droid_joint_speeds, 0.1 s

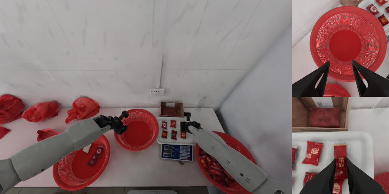R joints -9 -36 37 91 -72 -38 -44, 559 -237 106, 49 -4 -87, -6 -100 1, 26. L joints 30 60 -63 -103 52 41 4, 517 218 190, 35 -35 -87, -71 -71 0, 60. Torso joints -113. Base. Camera 159 61 912, 66 0 -75, 0 -100 0

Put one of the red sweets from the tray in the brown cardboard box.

[-0.18, 0.03, -0.04, -0.02, -0.10, -0.20, -0.11, 0.78, 0.00, 0.00, 0.00, 0.00, 0.00, 0.00, 0.00, 0.33, 0.000, 0.000, 0.000, 0.00]
